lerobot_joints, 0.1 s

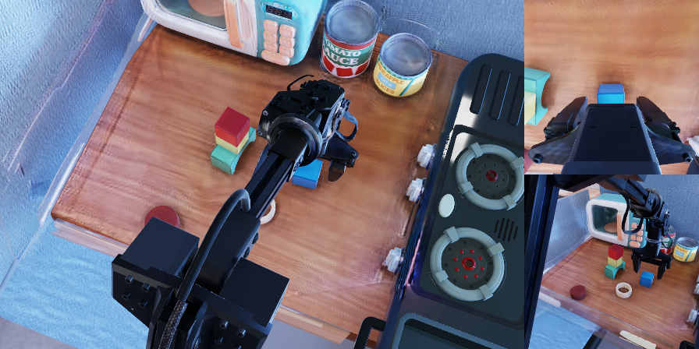R joints -3 28 3 0 57 -8, 381 -18 47, 2 0 -100, 9 -100 0, 55. Camera 87 -78 781, 33 13 -94, 38 -92 0
{"j1.pos": -2.6, "j2.pos": 27.7, "j3.pos": 3.1, "j4.pos": -0.2, "j5.pos": 56.5, "j6.pos": -7.8, "grip.pos": 98}

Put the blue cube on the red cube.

{"j1.pos": -2.6, "j2.pos": 29.8, "j3.pos": 3.8, "j4.pos": -0.1, "j5.pos": 54.5, "j6.pos": -8.3, "grip.pos": 100}
